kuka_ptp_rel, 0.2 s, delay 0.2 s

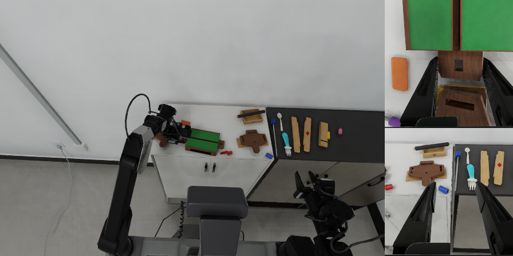R joints -4 42 -15 -20 5 0, 217 -332 213, 99 3 -16, 2 -100 -2, 45. L joints -17 138 -111 35 -27 84, 471 105 25, 22 -55 -81, -91 18 -37, 44. Camera -84 50 927, 56 2 -83, 3 -100 0

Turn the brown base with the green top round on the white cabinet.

R: PTP_REL {A1 -0.12, A2 7.23, A3 -2.51, A4 -2.70, A5 -0.56, A6 0.00}
R: GRIP(44.8)
L: GRIP(0.3)
